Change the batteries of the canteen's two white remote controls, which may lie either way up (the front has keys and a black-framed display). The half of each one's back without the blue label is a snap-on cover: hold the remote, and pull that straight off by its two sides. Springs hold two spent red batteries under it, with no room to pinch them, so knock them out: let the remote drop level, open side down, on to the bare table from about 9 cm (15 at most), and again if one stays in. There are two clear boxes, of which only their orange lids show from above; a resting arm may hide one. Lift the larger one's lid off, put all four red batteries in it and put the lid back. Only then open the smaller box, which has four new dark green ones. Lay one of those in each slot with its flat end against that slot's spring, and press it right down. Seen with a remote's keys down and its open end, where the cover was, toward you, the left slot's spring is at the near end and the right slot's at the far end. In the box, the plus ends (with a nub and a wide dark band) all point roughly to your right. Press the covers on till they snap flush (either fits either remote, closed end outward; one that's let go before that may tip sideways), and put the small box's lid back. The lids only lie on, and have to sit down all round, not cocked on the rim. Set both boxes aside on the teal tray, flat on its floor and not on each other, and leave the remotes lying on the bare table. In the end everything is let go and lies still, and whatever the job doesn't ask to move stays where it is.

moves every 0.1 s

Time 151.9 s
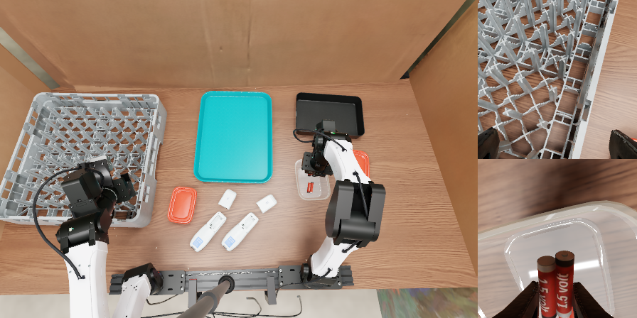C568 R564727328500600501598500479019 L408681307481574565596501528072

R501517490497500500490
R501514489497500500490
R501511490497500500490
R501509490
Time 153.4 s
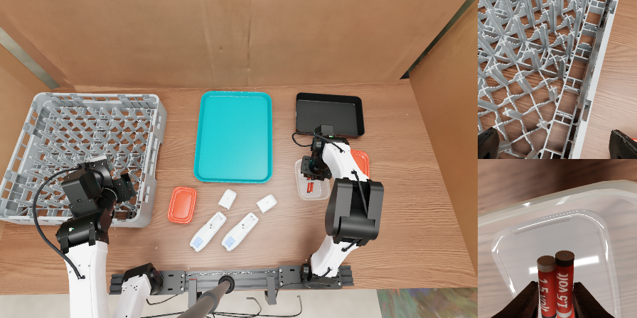C568 R564731325500600498598500479025 L408681307481574565596501528072

R500500500500500500512
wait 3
R501491506503500500500
R501483512506500499500
R501470512505500499500
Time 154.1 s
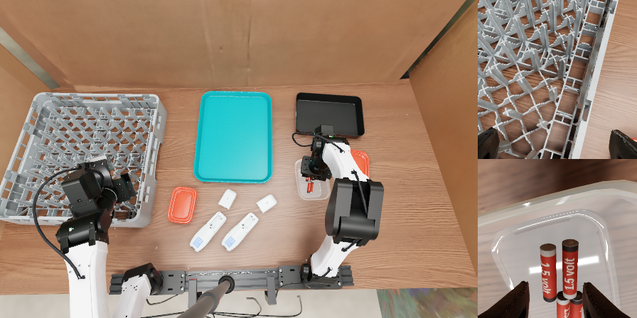C568 R564730325500600498598500479031 L408681307481574565596501528072

R501457511505500499500
R501447513507500499500
R501442514509500499500
R510450509513496502500
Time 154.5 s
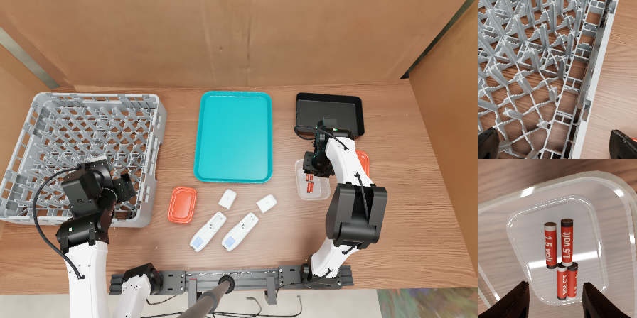C568 R564722325500600496598499479031 L408681307481574565596501528072

R518460505516492505500
R524468497517488507500
R521476492515486508500
R510482493511487506500
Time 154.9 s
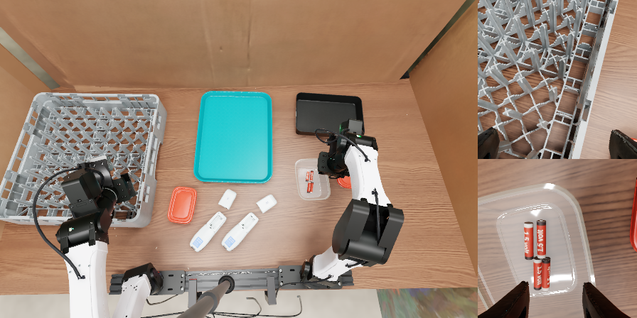C568 R573713324494599509599508486031 L408681307481574565596501528072

R505484495511487506500
R505485496510488505500
R506484496510489505500
R505484498510491504500
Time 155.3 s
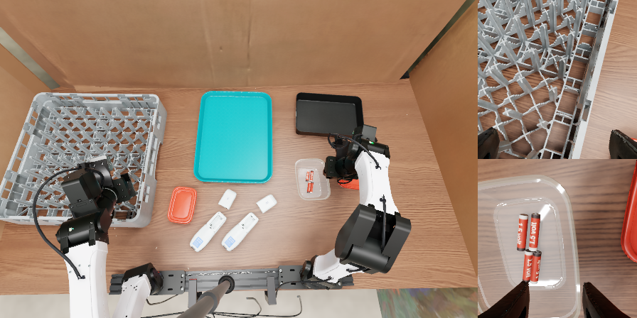C568 R576713322488598514599513495031 L408681307481574565596501528072

R502488499509492504500
R501490499509493503500
R502492499508494503500
R502492498508495503500
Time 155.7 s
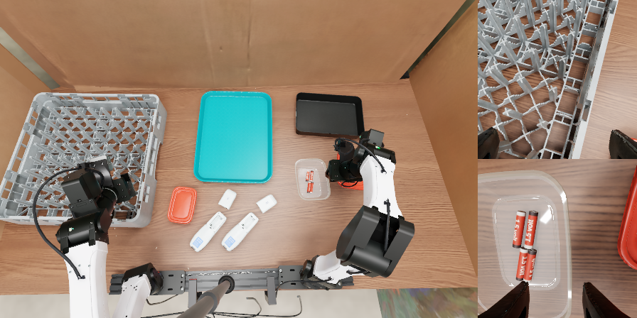C568 R578714321483597518599517501031 L408681307481574565596501528072

R501491500507495503500
R499489500506496502500
R498488502506497501500
R497488502505498501500
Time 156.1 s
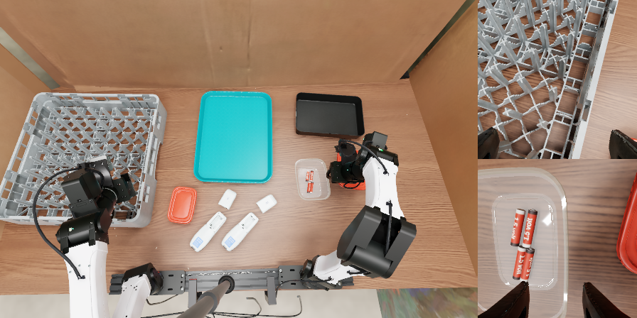C568 R579714321481596519598518504031 L408681307481574565596501528072

R498488502505499500500
R498488502505500500500
R499490501504500500500
R499494501
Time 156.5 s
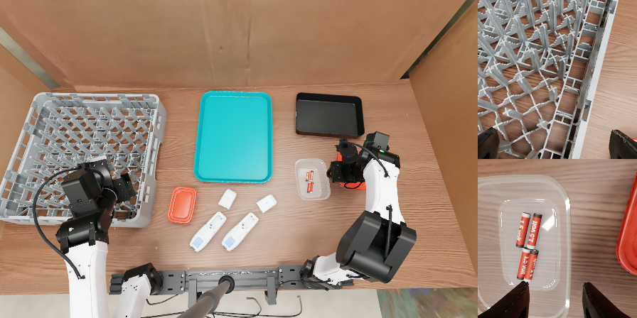C568 R578711321481596523598518506031 L408681307481574565596501528072

hold
hold
hold
hold
R500511501
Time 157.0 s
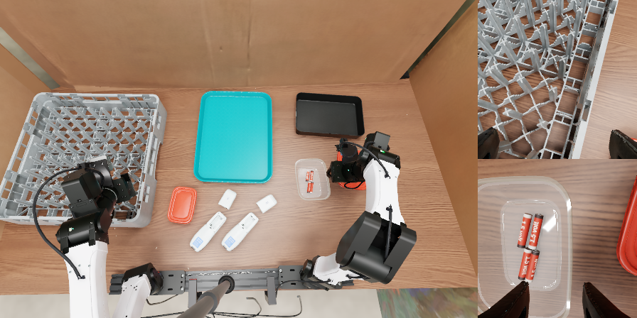C568 R578711322481595523598518506031 L408681307481574565596501528072

R500522502
R499521500
R498523498497499501500
R498525499497499501500
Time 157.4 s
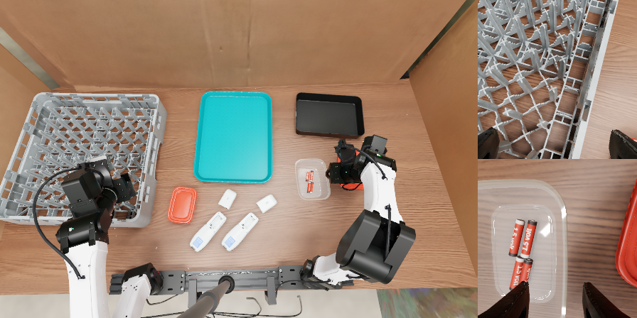C568 R579715323482595526598517507031 L408681307481574565596501528072

R498528499496499502500
R497524497495500502500
R497521497496500502500
R498519498496500501500
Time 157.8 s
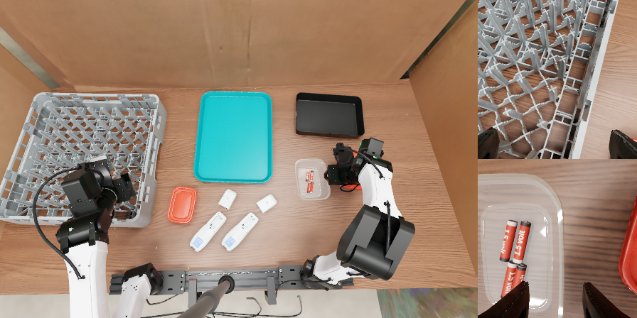C568 R579720322482595526598517507031 L408681307481574565596501528072

R498520498496500501500
R498521498496500502500
R499521497496500502500
R498520497496500502500
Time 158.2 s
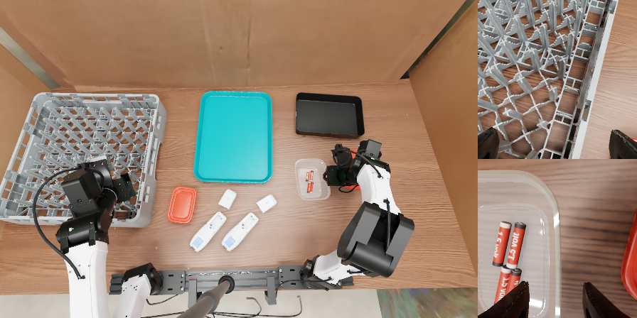C568 R579723323482595526598517507031 L408681307481574565596501528072

R498518497496500501500
R497515497496500501500
R498513497496500501500
R499512497496500501500
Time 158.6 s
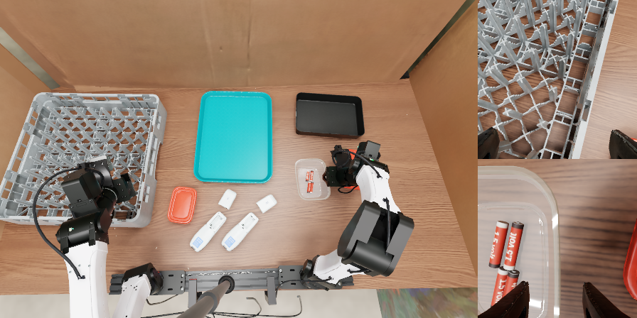C568 R579724323482595526598517507031 L408681307481574565596501528072

R499512497496500501500
R499512497496500501500
R499512497496500501500
R499509498497500501500
R500504499
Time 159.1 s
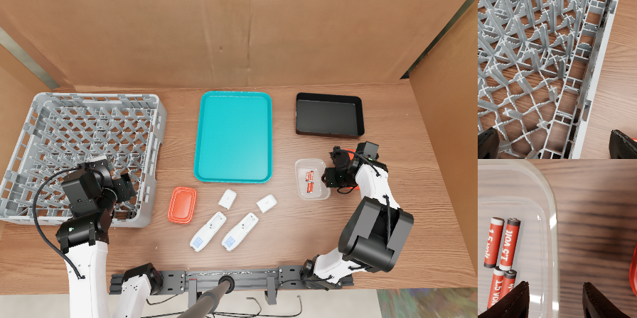C568 R578727322481595523598519506031 L408681307481574565596501528072

hold
hold
hold
R500500500500500500468
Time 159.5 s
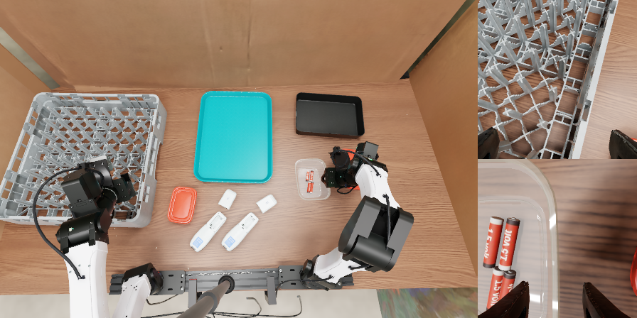C568 R578727322480595523598519506021 L408681307481574565596501528072

R500500500500500500468
R500500500500500500488
hold
hold
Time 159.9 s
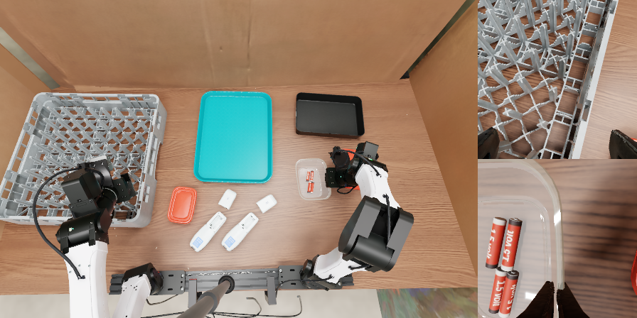C568 R578727322480595523598519506001 L408681307481574565596501528072

hold
R503491506502500498499
R506482511505500497499
R506474511505500497499
R506466511505500497499
R494457516505501497499
R482451520507501497499
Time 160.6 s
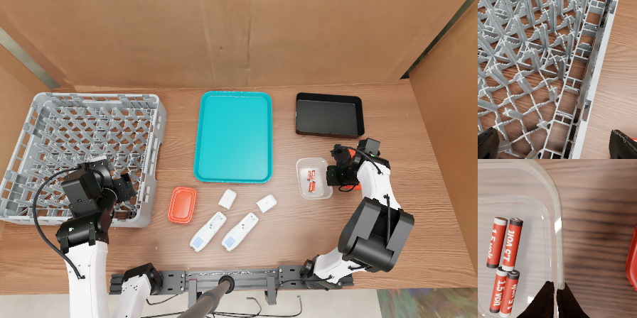C568 R577723322481596520598518506001 L408681307481574565596501528072

R469455526508501498499
R464463526507503499499
R467472522505505500499
R466477520504506500499
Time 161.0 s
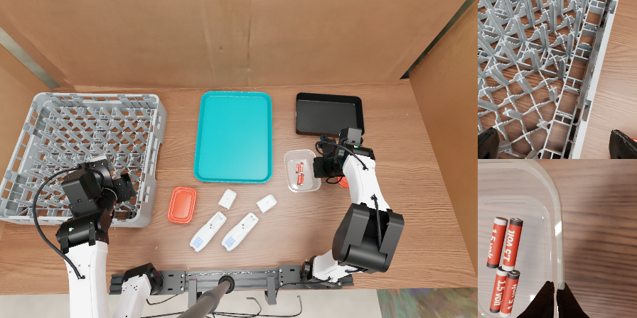C568 R565717327482596521598517508001 L408681307481574565596501528072

R465478522504507500499
R462479524505507500499
R462481525504507501499
R462485525504507501499
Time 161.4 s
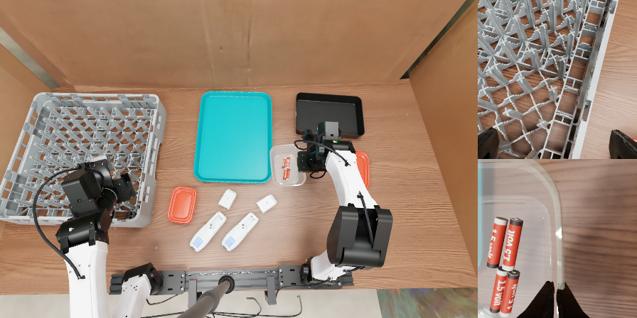C568 R552715332483596522598516507001 L408681307481574565596501528072

R461487525503507501499
R460490524502507501499
R460489525502507502499
R462489524502508502499
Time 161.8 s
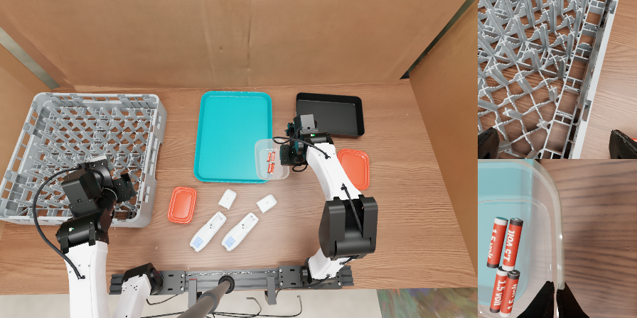C568 R538715337483596522599516504001 L408681307481574565596501528072

R462493522502507502499
R462496521502507501499
R474496516502506501499
R481500515503506501499
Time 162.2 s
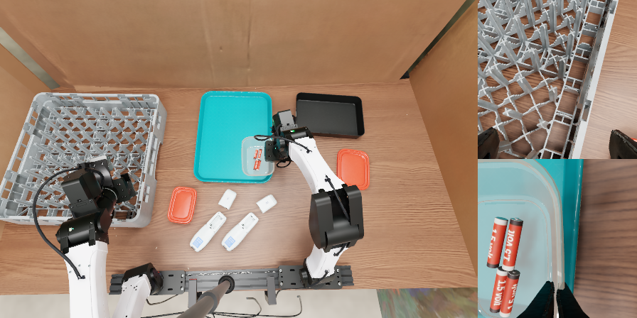C568 R527717340484596521599517501001 L408681307481574565596501528072

R486503516504505501499
R488501514503504501499
R492504509502503501499
R495503510503502502499
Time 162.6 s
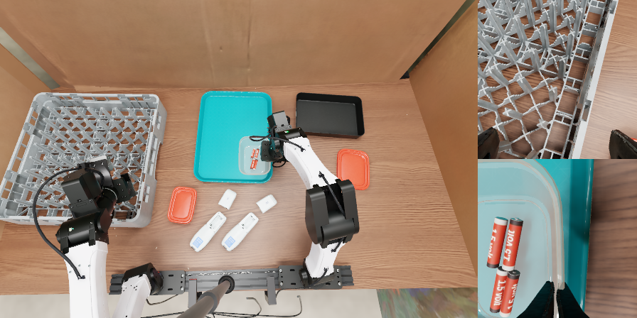C568 R525720342484596522599517499001 L408681307481574565596501528072

R496504509503502501499
R498506503
R498508500
R498508499
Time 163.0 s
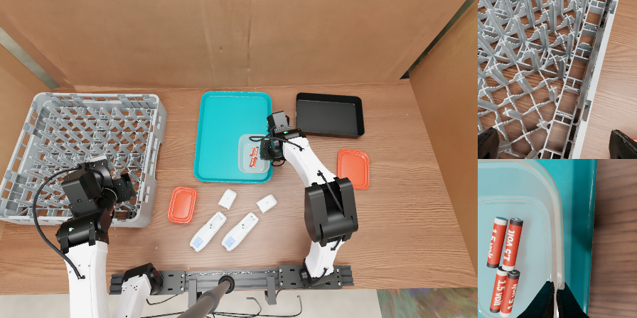C568 R525722344484596524599517499001 L408681307481574565596501528072

R498509499
R498510499
R498509499
R498506499
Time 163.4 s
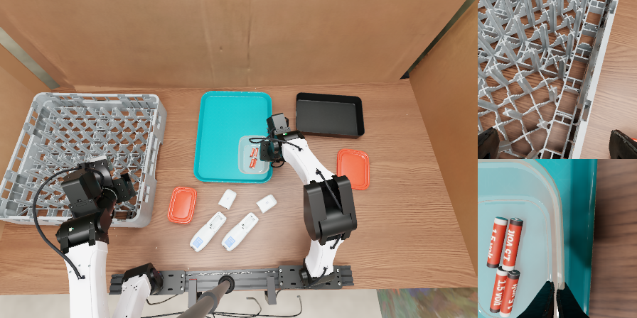C568 R525725344484596524599517498001 L408681307481574565596501528072

R498503499
R498503498
R498503498
R498503498
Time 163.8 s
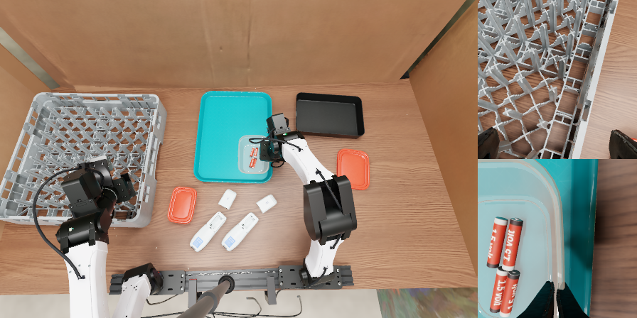C568 R524725344484596524598517498001 L408681307481574565596501528072

R499502498
R499502498
R500502498
R500502498
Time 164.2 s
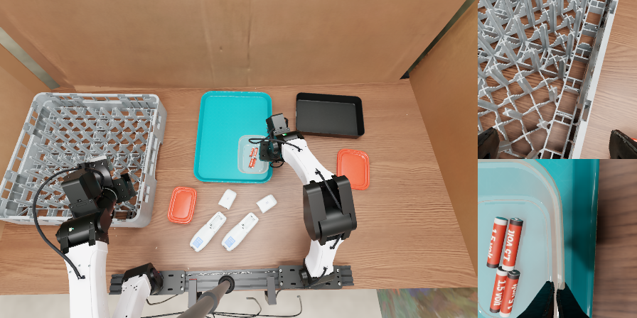C568 R524725344483596524598518497001 L408681307481574565596501528072

R500502498
R500502498
R500502498500499500529
R500501498500499500529
R500499501501499500518
R500495505
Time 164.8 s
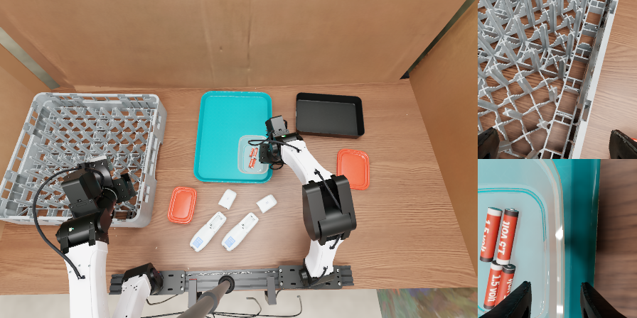C568 R524727342484596523598517497028 L408681307481574565596501528072

R500495505
R501495505
R499485510504500501500
R498474515507500502500
R498463515507500502500
R499455512506500502500
R514459508505501501493
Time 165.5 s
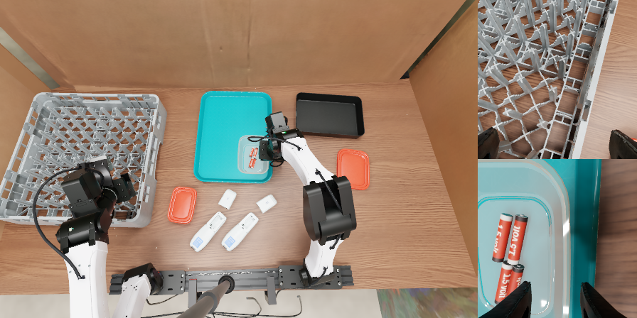C568 R524723344484596523599517498027 L408681307481574565596501528072

R529464506504501501493
R537469504503501500500
R542473504503501500500
R540475503503500500500
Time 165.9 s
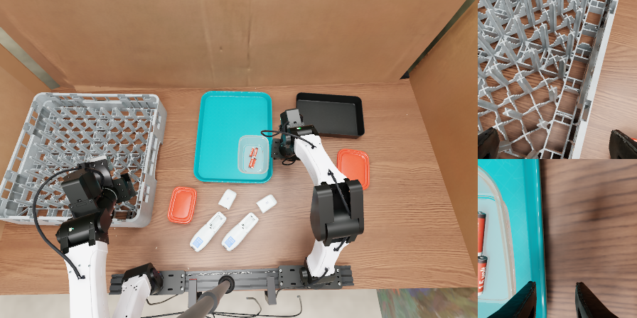C568 R536720342488597519599514494022 L408681307481574565596501528072

R538475502503499501500
R539476502503499501500
R539476502503498500500
R539476502503498500500
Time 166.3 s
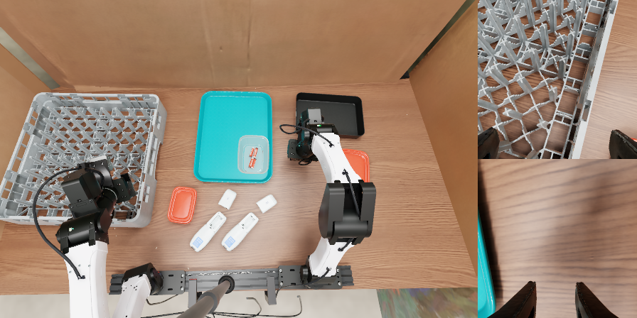C568 R551719340490598515599512492022 L408681307481574565596501528072

R540477502503498500500
R541480502503498500500
R541483501502498500500
R541486500501499500500
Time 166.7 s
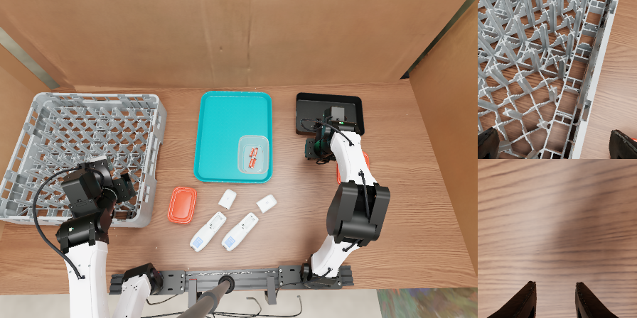C568 R565716340492599514599510491022 L408681307481574565596501528072

R541489500500499500500
R541493499499499499500
R542496498498498499500
R543496498498498499500
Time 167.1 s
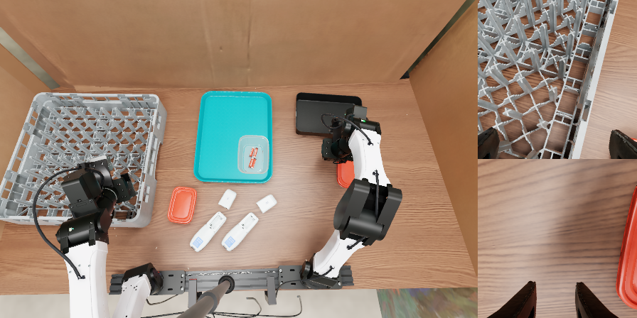C568 R577715338492599511599509489022 L408681307481574565596501528072

R544496498498499498500
R545496498498499498500
R546496497497499497500
R546497497497499497500
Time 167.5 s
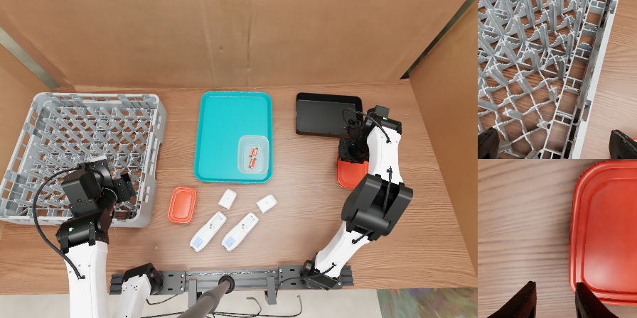C568 R591715337493600507599507488022 L408681307481574565596501528072

R547497496497499497500
R547497495497499497500
R546497495498499497500
R532497497
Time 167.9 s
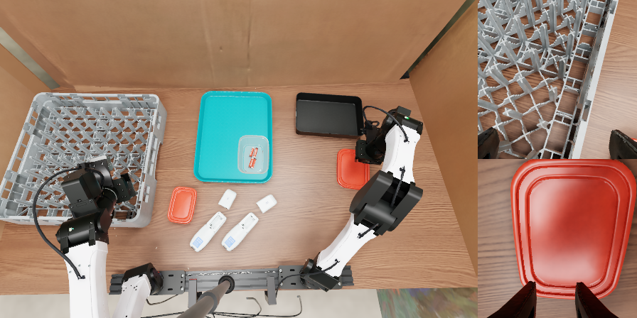C568 R607715335497600503599504487022 L408681307481574565596501528072

R528498498499499498500
R526499498498499499500
R526501499
R525502496499500499500
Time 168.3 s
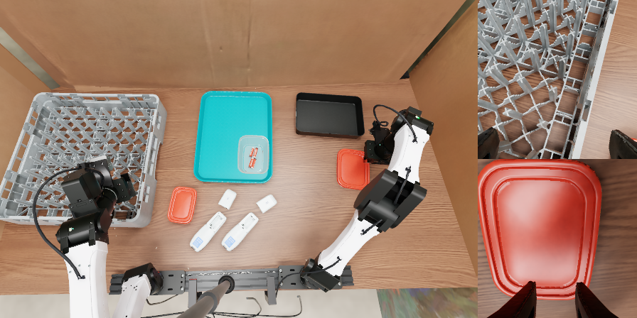C568 R614716335497600501599503488022 L408681307481574565596501528072

R519500496
R515500498499500499500
R512501499
R512504499
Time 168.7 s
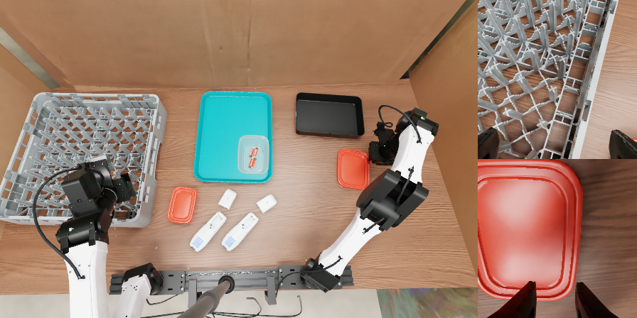C568 R618717334498600499599502488022 L408681307481574565596501528072

R512504498
R512504498500501499500
R512503499
R510502499
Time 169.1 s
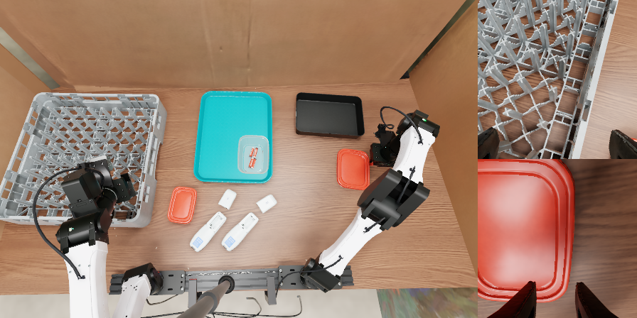C568 R619719333498600498599501488022 L408681307481574565596501528072

R509501500
R508500501
R507498501
R507498501
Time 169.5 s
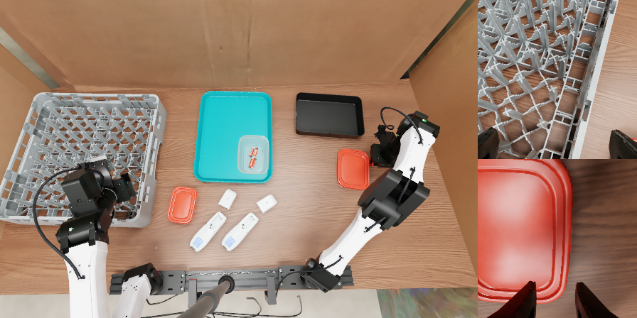C568 R620719333498600497599501488022 L408681307481574565596501528072

R506498501
R505498501
R503499501
hold
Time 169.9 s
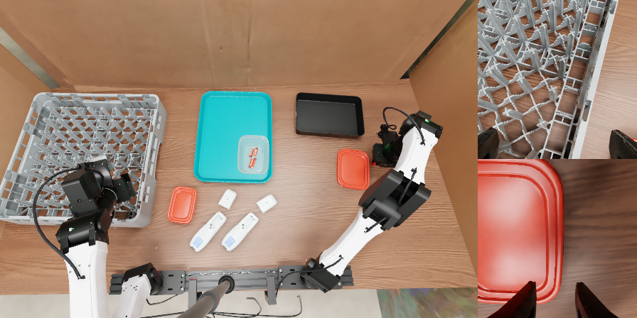C568 R622719333499600499599501487022 L408681307481574565596501528072

hold
hold
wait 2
R501511499
R502521499499501500500
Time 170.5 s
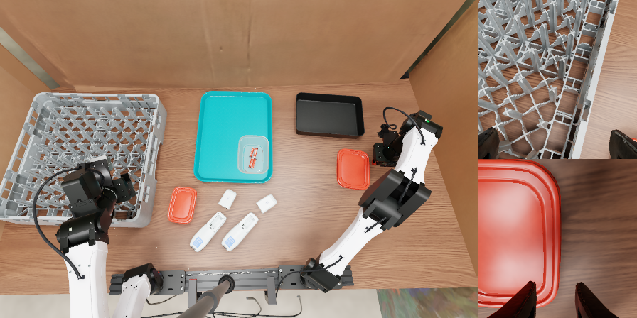C568 R623719334501600501599499487022 L408681307481574565596501528072

R499522496
R495527491496501503500
R495527492497501503500
R495522492497501502500
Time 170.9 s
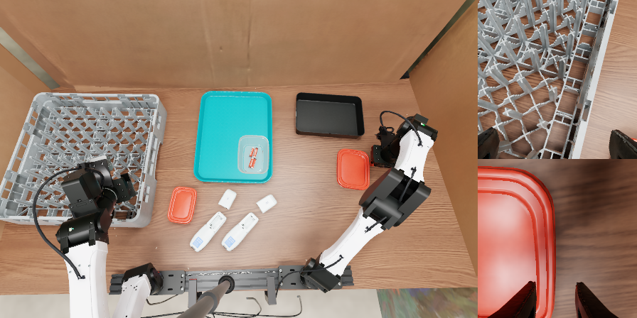C568 R624725335501600501599499487022 L408681307481574565596501528072

R495521491496501502500
R495519492497501502500
R495519493497501502500
R494516492496501503500
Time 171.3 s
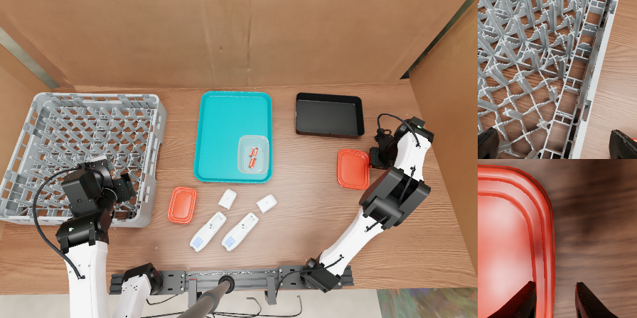C568 R624729335501600501599499487022 L408681307481574565596501528072

R494515492497501502500
R494515493497501502500
R494515493497501502500
R494515493497501502500
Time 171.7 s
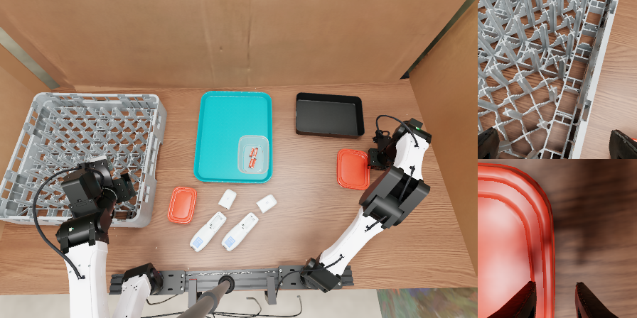C568 R624731335501600501599500487022 L408681307481574565596501528072

R494515492497501502500
R494513492497501502500
R494510492497501502500
R494508493497501502500
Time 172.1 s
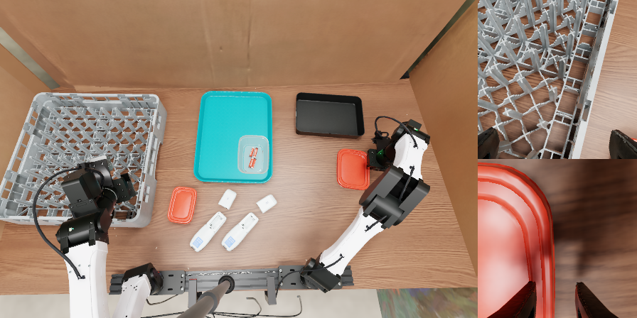C568 R624733335501600501599500487022 L408681307481574565596501528072

R494508492497501502500
R494508492497501502500
R495507494498501502500
R498503498
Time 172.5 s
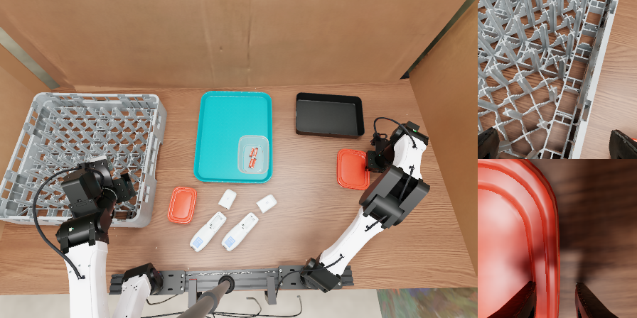C568 R623734333499600499599501487022 L408681307481574565596501528072

R498502498
R498502498
R498502498
R499502498499501500485
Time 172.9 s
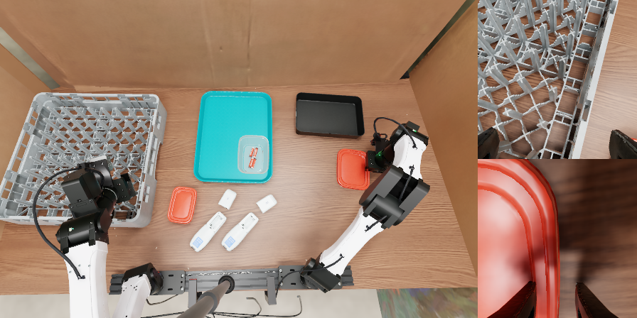C568 R622734333499600499599501487018 L408681307481574565596501528072

R499502498499501500485
R500502498499500500493
R499502498
R499502498
R499502498
R502492502501500498500
R506482507503500497500
R505473506503500497500
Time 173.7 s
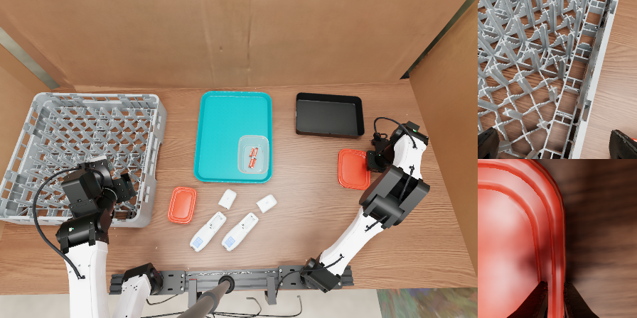C568 R622734333499600499599501486008 L408681307481574565596501528072

R506464507504500496500
R500449512505499496500
R494436516507499495500
R484437519508498494500
